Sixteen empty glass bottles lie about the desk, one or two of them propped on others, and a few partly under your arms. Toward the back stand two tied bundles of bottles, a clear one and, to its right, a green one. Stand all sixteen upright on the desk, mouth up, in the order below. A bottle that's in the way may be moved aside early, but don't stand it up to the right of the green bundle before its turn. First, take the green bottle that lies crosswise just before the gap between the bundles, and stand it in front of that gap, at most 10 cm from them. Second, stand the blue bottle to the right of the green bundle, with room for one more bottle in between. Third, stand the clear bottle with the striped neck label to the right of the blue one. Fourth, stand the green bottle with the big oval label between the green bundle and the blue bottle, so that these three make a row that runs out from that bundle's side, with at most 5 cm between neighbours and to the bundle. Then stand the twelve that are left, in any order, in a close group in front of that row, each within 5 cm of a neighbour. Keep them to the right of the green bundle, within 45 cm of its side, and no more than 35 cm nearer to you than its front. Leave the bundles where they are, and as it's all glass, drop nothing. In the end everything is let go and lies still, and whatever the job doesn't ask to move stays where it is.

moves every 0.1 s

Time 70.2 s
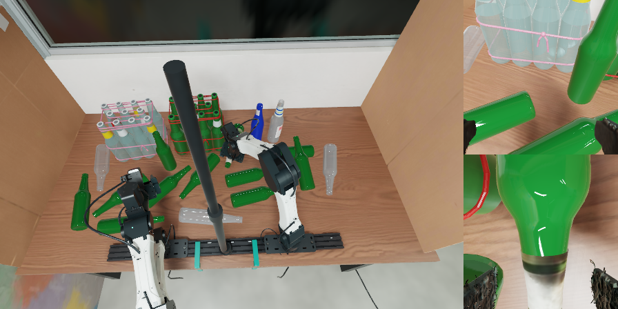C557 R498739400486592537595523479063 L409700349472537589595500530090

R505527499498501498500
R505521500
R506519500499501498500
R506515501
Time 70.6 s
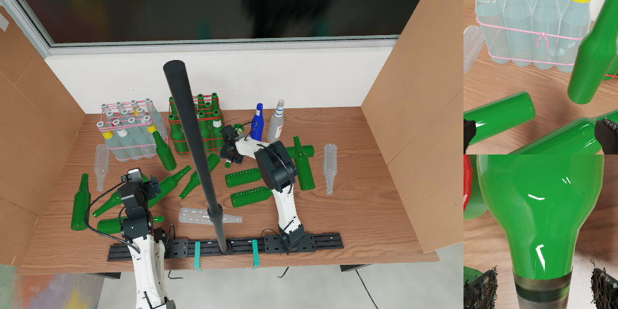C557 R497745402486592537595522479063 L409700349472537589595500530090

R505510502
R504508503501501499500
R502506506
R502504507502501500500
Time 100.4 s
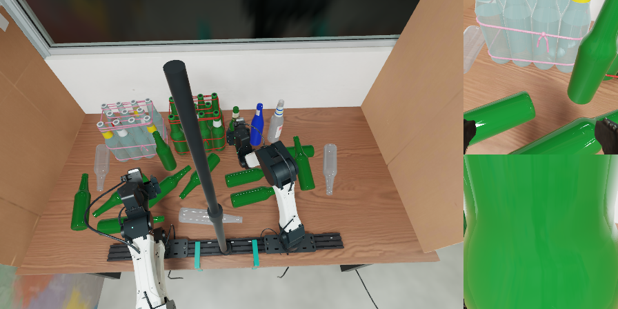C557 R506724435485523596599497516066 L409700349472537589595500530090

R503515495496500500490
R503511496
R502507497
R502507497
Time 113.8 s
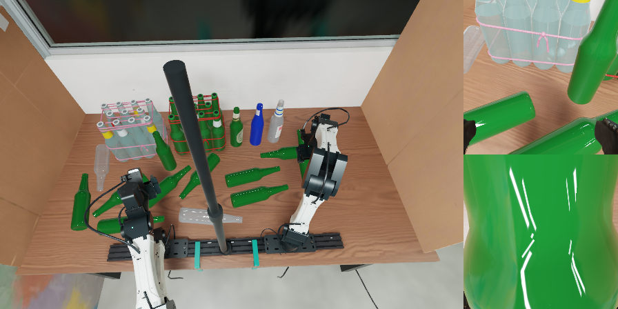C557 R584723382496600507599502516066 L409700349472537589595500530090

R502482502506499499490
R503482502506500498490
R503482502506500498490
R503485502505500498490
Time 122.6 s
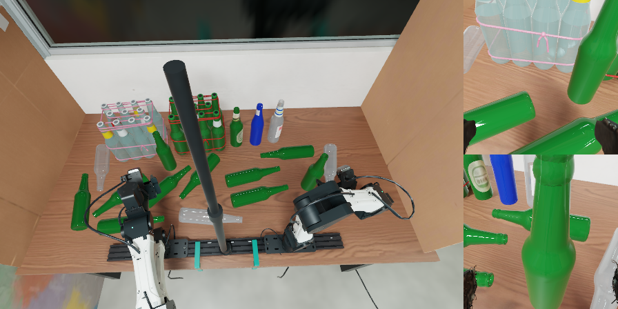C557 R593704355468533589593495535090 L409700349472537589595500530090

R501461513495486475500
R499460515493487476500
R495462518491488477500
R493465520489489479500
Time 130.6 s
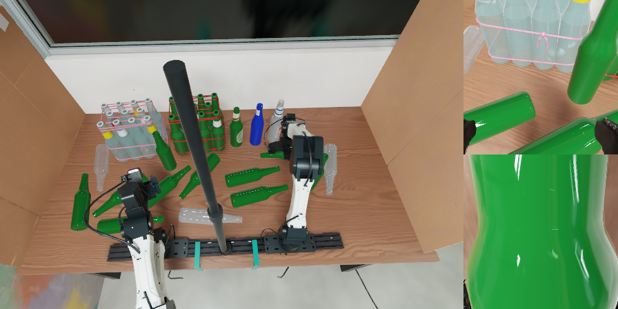C557 R574745413512598514488488598066 L409700349472537589595500530090

R500500500500500500460
R499493499
R498485498
R498476498
R498468499
R498457502505501501490
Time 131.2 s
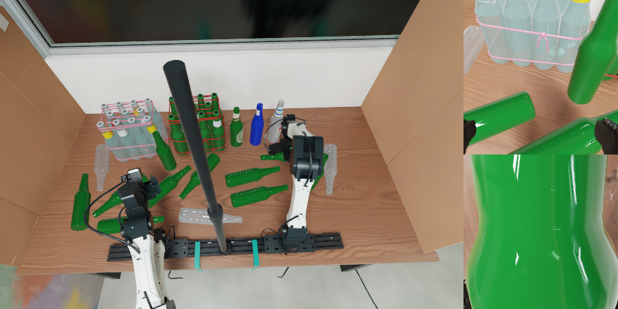C557 R574745409512599508488493599066 L409700349472537589595500530090

R499446509509503501490
R500436515516507502490
R502429520522512503490
R503437521521510502490
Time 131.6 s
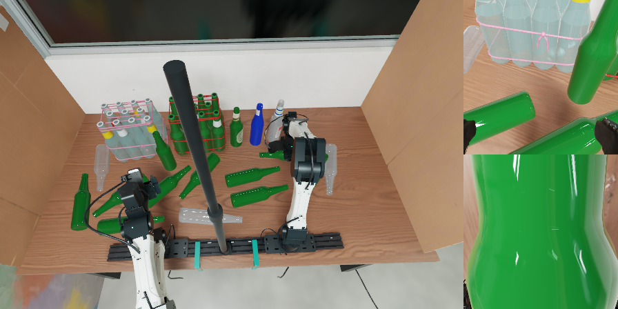C557 R572736407507599510493490599066 L409700349472537589595500530090

R504451517516507500490
R505466513511504499490
R506471512510503498490
R506471512509503498490
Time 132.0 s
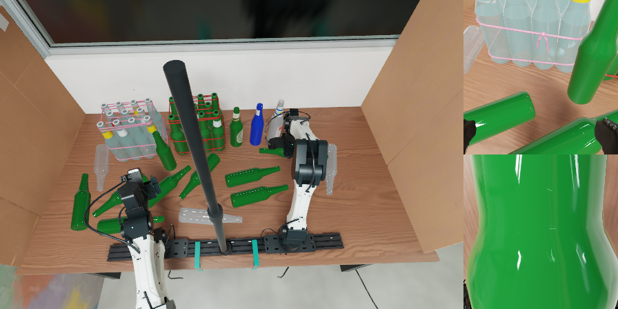C557 R571733408507599514497486599066 L409700349472537589595500530090

R506471511509502498490
R506473510509502498490
R504476510508501498490
R503484508505500499490
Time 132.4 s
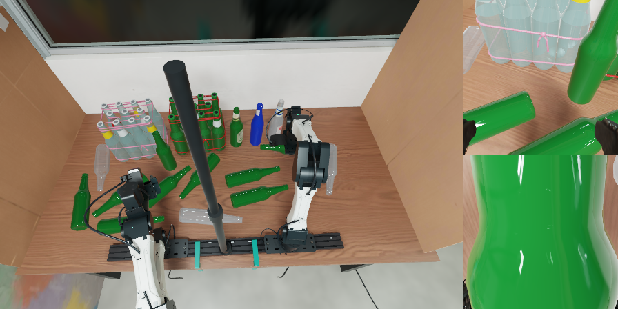C557 R572727409507598521498479598066 L409700349472537589595500530090

R502493506
R501500502
R501502500
R501502499
R501502499
R500502500
R500502500
R500502500
R500502499
R500502499
R500502499
R501499500504504502490
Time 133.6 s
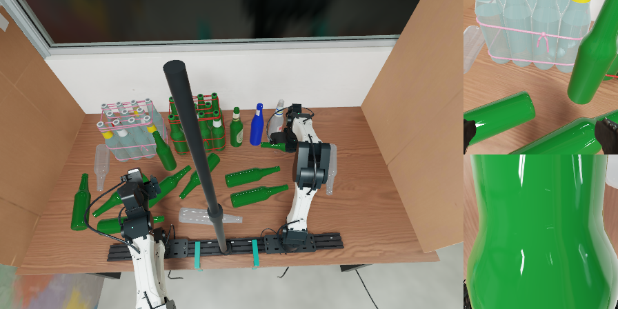C557 R573725411508597523498477597066 L409700349472537589595500530090

R502495500508509504490
R502492498512514507490
R500492491513517511490
R498492491514518513490
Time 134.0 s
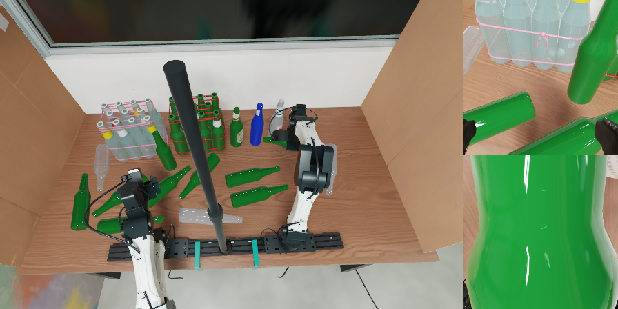C557 R575722413508593536511463592066 L409700349472537589595500530090

R496492491514518514490
R495494491514518514490
R494494491514517515490
R495494492514517515490
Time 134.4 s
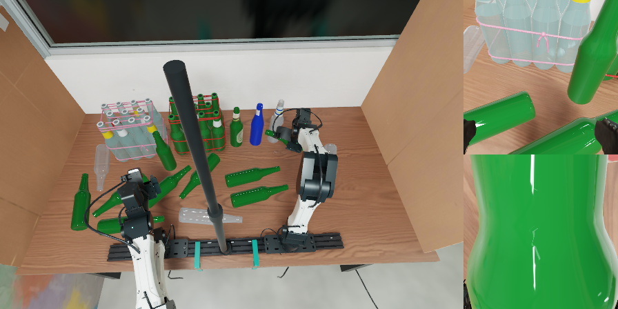C557 R576719412506586551531450581066 L409700349472537589595500530090

R495494492514517516490
R496494492515517516490
R496495492515517516490
R496495492515517516490
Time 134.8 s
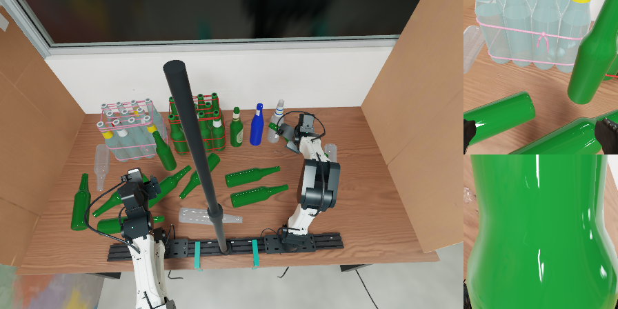C557 R577715411507576565550441564066 L409700349472537589595500530090

R496495493514517516490
R496495493514517517490
R497495494515517517490
R497495495516516517490
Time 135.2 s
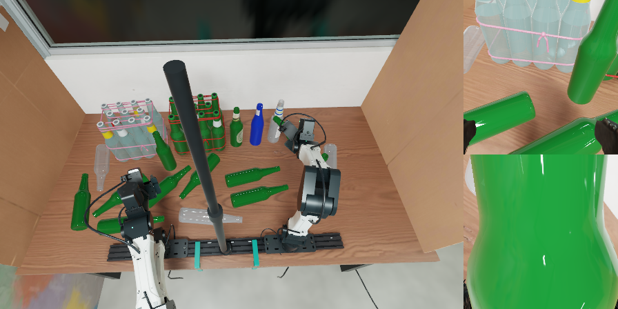C557 R577713411509566575564439546066 L409700349472537589595500530090

R496496495515516517490
R496497496515516517490
R496496497515516516490
R499497498515517516490
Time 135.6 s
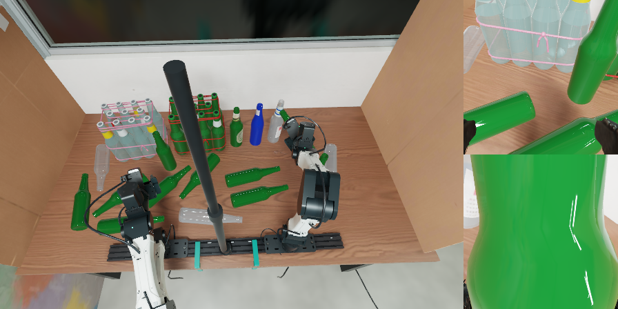C557 R578710413515551585580443520066 L409700349472537589595500530090

R499498498515517516490
R501499498515517517490
R502499498515516517490
R503501498515516516490
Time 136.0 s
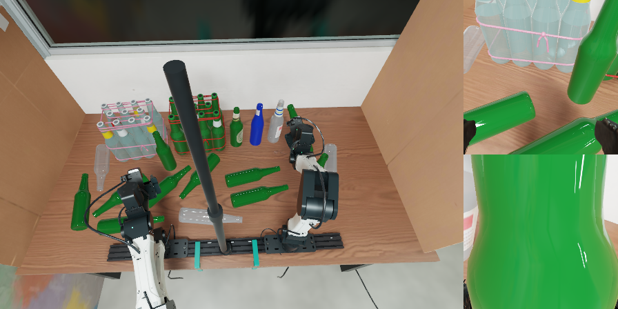C557 R579707414523539589588452499066 L409700349472537589595500530090

R503504499514516516490
R503509499513516517490
R504514499512516517490
R505518498512516517490
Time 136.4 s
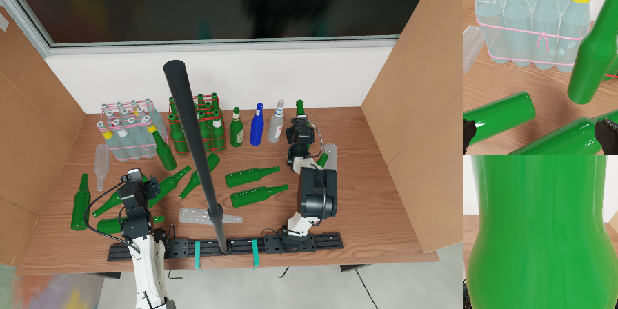C557 R581703417534524591591469474066 L409700349472537589595500530090

R505519498513516517490
R506524498514515516490
R506529497513515516490
R504543495509512514490
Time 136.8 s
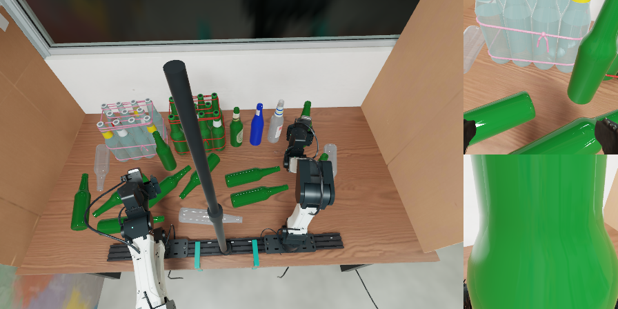C557 R583704419544513589589485458066 L409700349472537589595500530090

R502550494506510512490
R499546493502506509490
R497542492499503506490
R496533492499501504490
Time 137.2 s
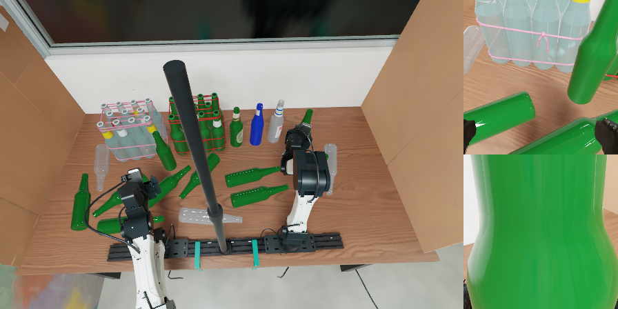C557 R584715419551511585586496449066 L409700349472537589595500530090

R495530493499500503490
R494531492498499503490
R495529492497499502490
R497526491497500502490
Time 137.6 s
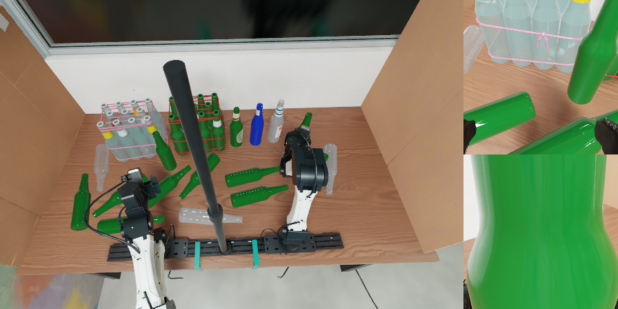C557 R584720420552511585586497448066 L409700349472537589595500530090

R498523491498500502490
R499522491
R500523490498500502490
R499522490497500502490
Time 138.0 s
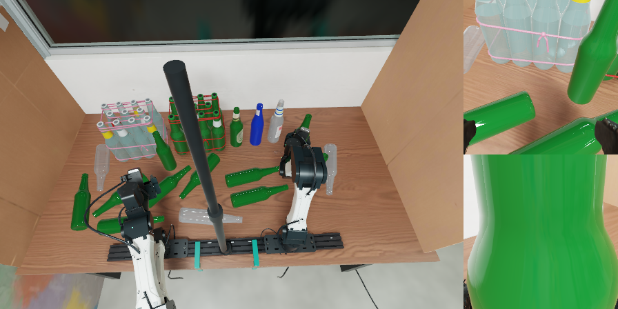C557 R585722420552511585585497448066 L409700349472537589595500530090

R498520490497500502490
R498517491498500502490
R498516491498500502490
R498516491498500502490
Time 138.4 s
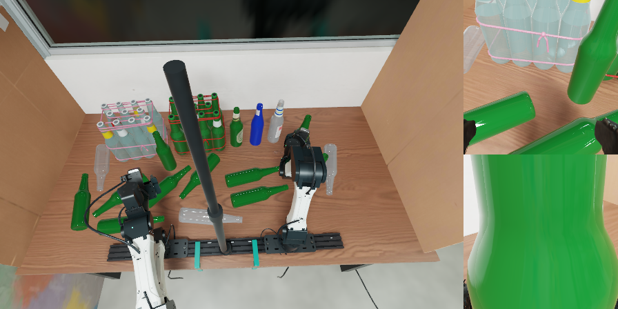C557 R585723419552511585585497448066 L409700349472537589595500530090

R498515491498500502490
R498513493498500502490
R498511495
R498510496497499501490
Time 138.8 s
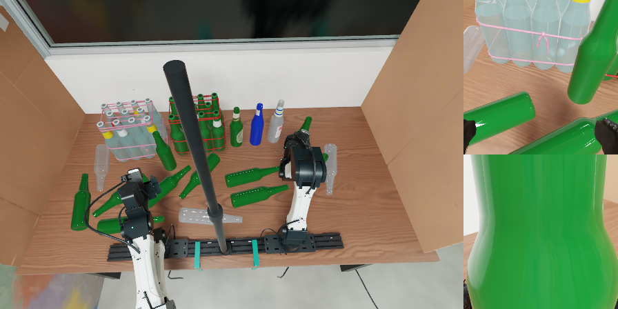C557 R585724418552511585585498448066 L409700349472537589595500530090

R498510497497499501490
R498510497497499501490
R498510497497499501490
R498509498497499500490
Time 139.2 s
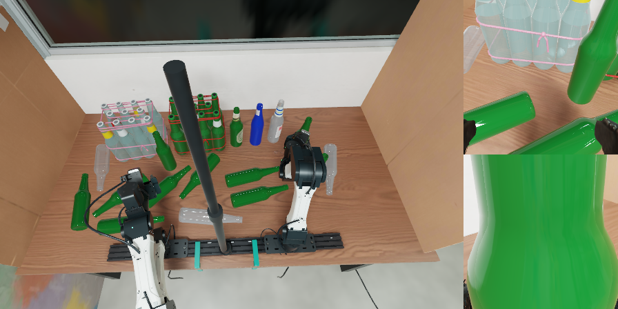C557 R585724418552510585585499448066 L409700349472537589595500530090

R499509498497499500490
R499509498497499500490
R499509498497499500490
R499509498497500500490
R499508498497500500490
R499508498497500500490
R500508498497500500490
R500507498
R500506499
R500506499
R500506499
R500506499
R499506499
R499506499
R499506499
R500506499
R500506499
R500504500
R499502500
R499502500498500500526
R500502500498500500526
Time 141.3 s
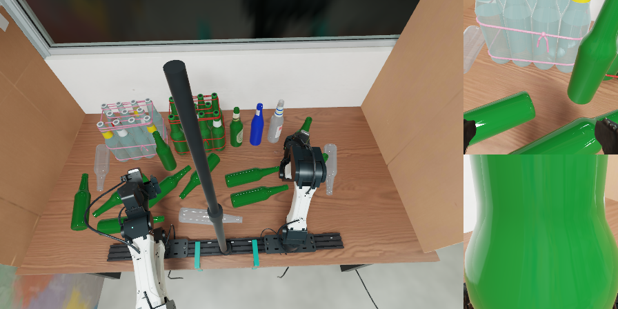C557 R585725418552511585585498448069 L409700349472537589595500530090

R500499501499500500522
R501476509507500499500
R501470511509500499500
R501469511510500499500
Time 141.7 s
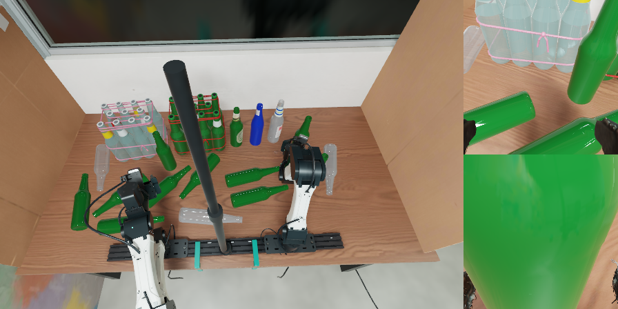C557 R584733414552521583585493448091 L409700349472537589595500530090

R495459509512499499500
R490449506514498499500
R485449494512499499500
R480457482507499500500
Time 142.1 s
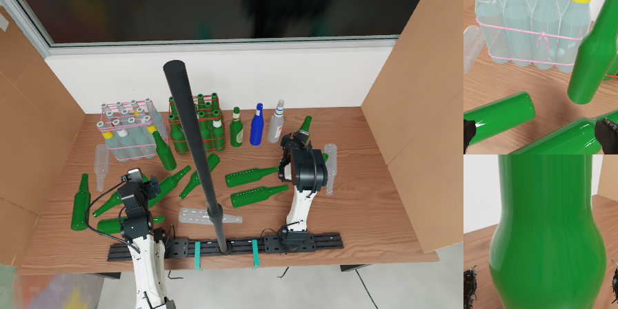C557 R581721415550512586586498450091 L409700349472537589595500530090

R480469471
R483473467
R486468479502501500500
R488462491502500501500
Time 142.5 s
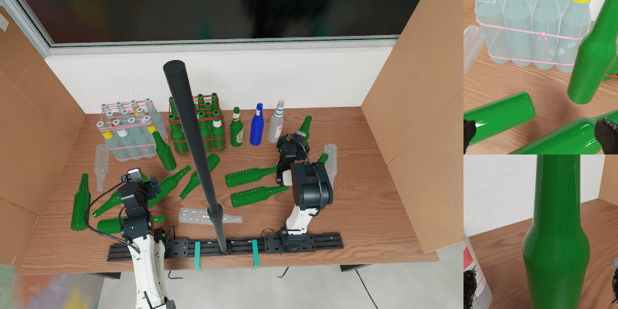C557 R575713407548514587588498452091 L409700349472537589595500530090

R497460497499498502500
R504456501498497503500
R506450507498494503500
R506450510497492504500
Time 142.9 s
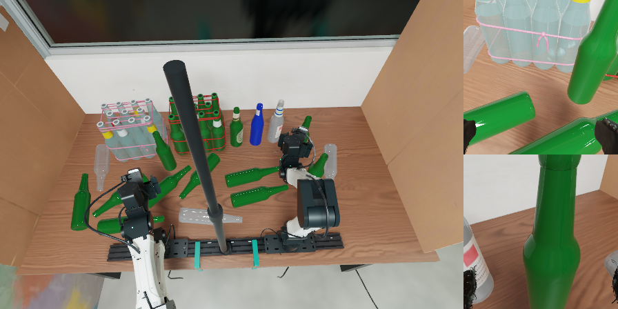C557 R575707405545525586589494455091 L409700349472537589595500530090

R507453510495489505500
R507453509494487506500
R509456508493486506500
R510458507492484506500
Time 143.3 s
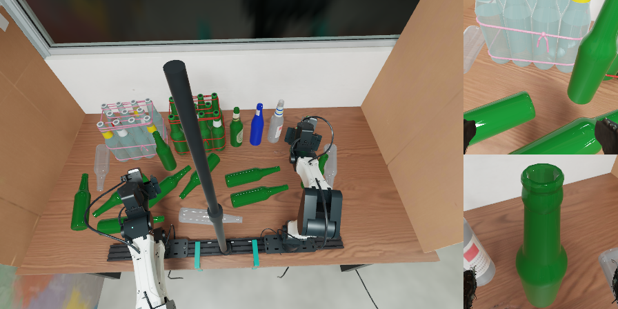C557 R580699404534545582593494464091 L409700349472537589595500530090

R513468505490484506500
R515476504489484507500
R521485500488485508500
R526489495488486509500
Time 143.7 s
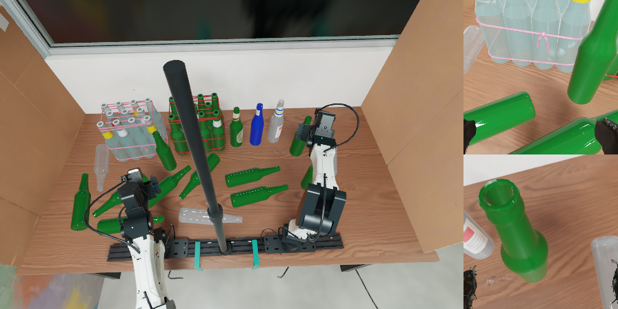C557 R587695401521564574597499474091 L409700349472537589595500530090

R530491495492488508500
R532493498495489507500
R531501499496491506500
R532506499497492506500
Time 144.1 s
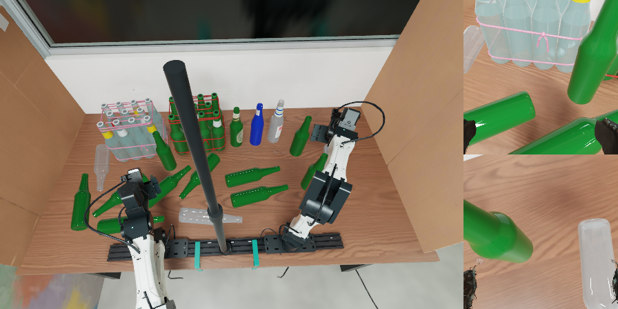C557 R599697397510574566597507478091 L409700349472537589595500530090

R531509497498494505500
R531511495498495505500
R528515491498495504500
R526517489499495504500
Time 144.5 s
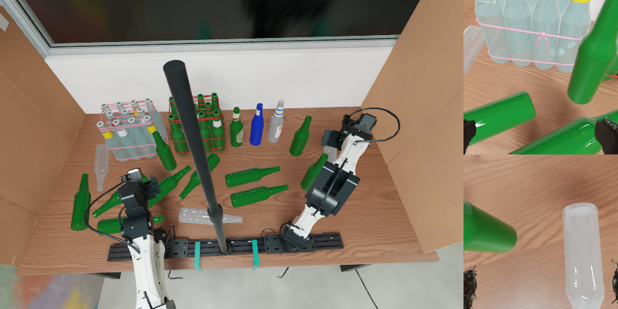C557 R609704393503579561596514477091 L409700349472537589595500530090

R522520486498496504500
R518523484498496504500
R515523483498496504500
R513523482499496504500
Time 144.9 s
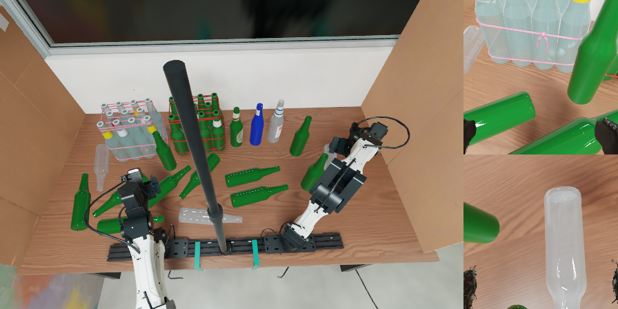C557 R617710387500581559596517477091 L409700349472537589595500530090

R509524483498496504500
R503519489499496504500
R502516491499496503500
R501515491499497503500
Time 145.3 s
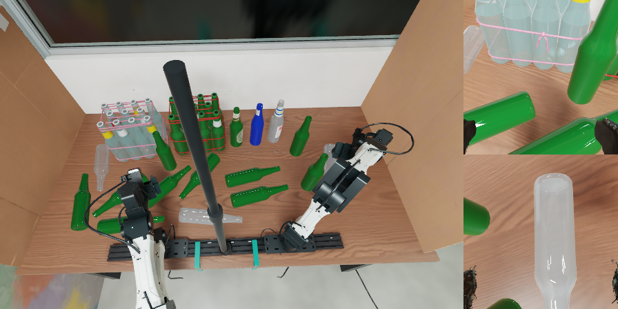C557 R620714384498581559596518478091 L409700349472537589595500530090

R502516490499498503500
R502516490499498504500
R502515492499498503500
R501514493499498503500
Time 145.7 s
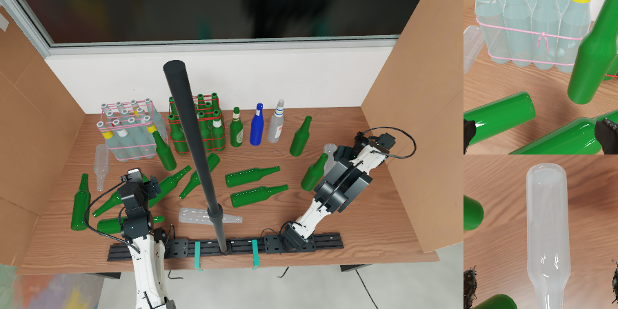C557 R621716381497582558595520477091 L409700349472537589595500530090

R501514493499498503500
R501514492499498503500
R500512494499498503500
R498510496499497502500
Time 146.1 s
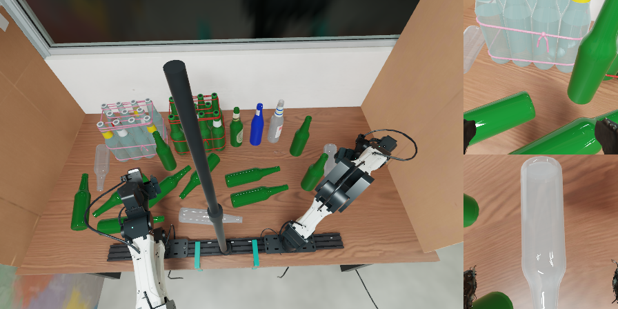C557 R622718380497582557595520477091 L409700349472537589595500530090

R497508497500497502500
R497507498500498502500
R497507497500498503500
R497508497499498503500
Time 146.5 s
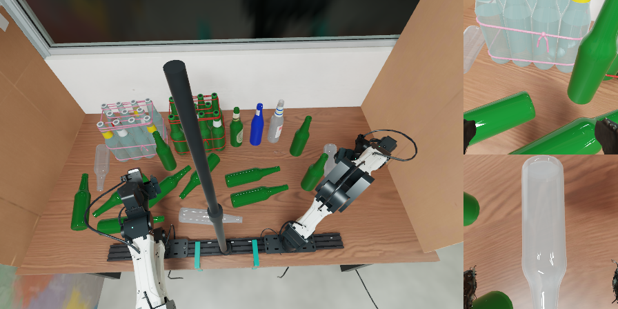C557 R622719380495582557595521478091 L409700349472537589595500530090

R498507498
R499504499
hold
hold
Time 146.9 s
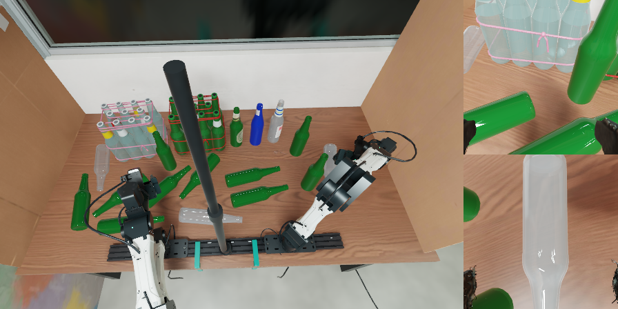C557 R622720379493582557595522479091 L409700349472537589595500530090

hold
hold
R494514502
R488527503500499501500
R486529502
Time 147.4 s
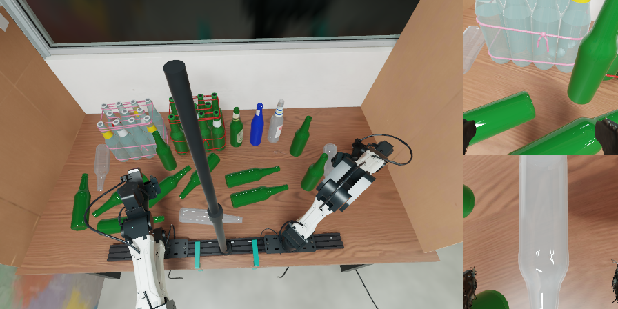C557 R621724379493582557595522479091 L409700349472537589595500530090

R487531504498500502500
R488534508
R490529507498501502500
R491529508498502502500
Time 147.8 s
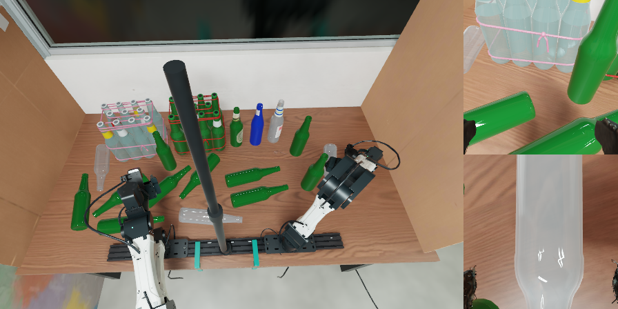C557 R617736380491582556595524480091 L409700349472537589595500530090

R495525511
R494523511
R494521510497502501500
R497517510498502500500
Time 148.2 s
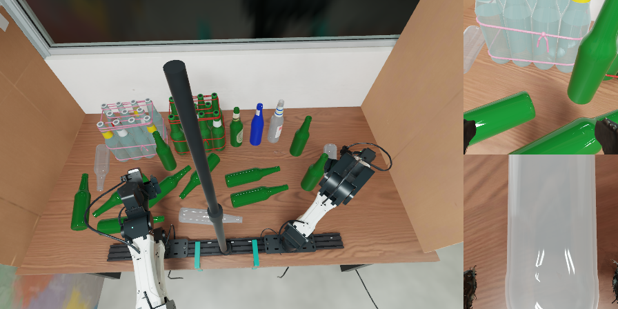C557 R616743383491582556595524480091 L409700349472537589595500530090

R498514510
R499512508
R498511507
R499507506
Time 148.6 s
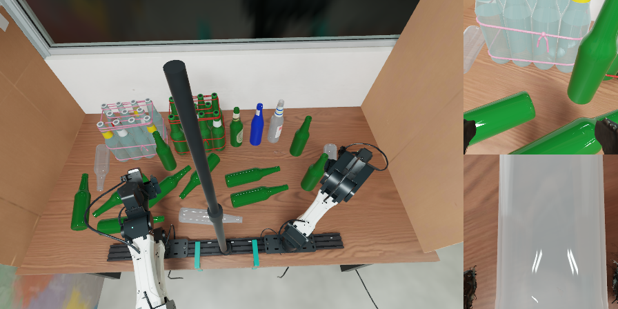C557 R616746385491582556595524480091 L409700349472537589595500530090

R501504506
R505502506500503498500
R508500508501503497500
R508499508501503497500
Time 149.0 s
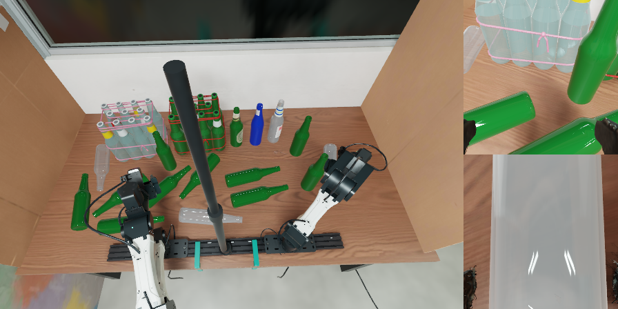C557 R616747386492582557595524479091 L409700349472537589595500530090

R506499506500503498500
R505499505500503498500
R505498505500502498500
R504498505
